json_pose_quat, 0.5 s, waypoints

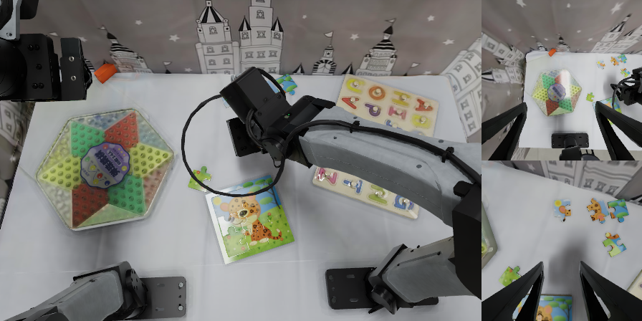R 301 0 77, 45 17 -87, 29 -96 -4, 52. L 271 271 314, 47 0 -88, 0 -100 0, 98. Camera 10 38 684, 35 -3 -94, -4 -100 1
{"right": {"position": [0.301, 0.000, 0.077], "rotation": [0.054, -0.959, -0.135, -0.245], "gripper": 0.052}, "left": {"position": [0.271, 0.271, 0.314], "rotation": [0.002, 0.970, 0.001, 0.243], "gripper": 0.098}}

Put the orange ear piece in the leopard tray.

{"right": {"position": [0.387, 0.026, 0.072], "rotation": [0.068, -0.954, -0.142, -0.253]}}
